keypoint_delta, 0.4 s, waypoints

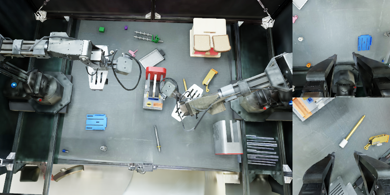R 163 924 232, 6 94 34, 59 -31 74, 36. L -160 777 285, 8 100 0, -5 0 -100, 31. Camera 1035, -1 97 26, 100 1 0

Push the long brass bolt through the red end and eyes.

R531531477462484539508500499 L500500500499501496500500505
